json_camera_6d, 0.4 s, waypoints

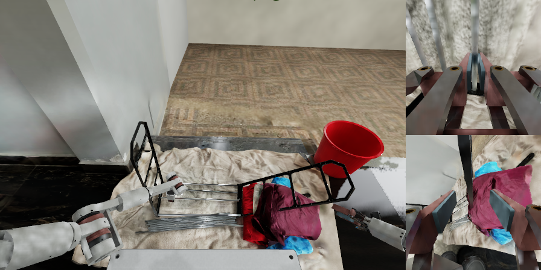R 527 296 753, -49 -16 86, 61 64 47, 49. L -172 350 1075, -12 55 82, -4 83 -56, 8. Base. Camera 1045, 0 -71 -71
{"right": {"position": [0.527, 0.296, 0.753], "rotation": [0.620, -0.755, 0.214, 0.614, 0.637, 0.466], "gripper": 0.049}, "left": {"position": [-0.172, 0.350, 1.075], "rotation": [0.992, 0.098, 0.079, -0.037, 0.826, -0.562], "gripper": 0.008}, "base": [0.000, 0.000, 0.000]}

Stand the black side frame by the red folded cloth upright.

{"right": {"position": [0.490, 0.292, 0.788], "rotation": [0.666, -0.734, 0.133, 0.622, 0.645, 0.444], "gripper": 0.050}, "left": {"position": [-0.172, 0.350, 1.075], "rotation": [0.992, 0.097, 0.079, -0.036, 0.826, -0.562], "gripper": 0.000}, "base": [0.000, 0.000, 0.000]}
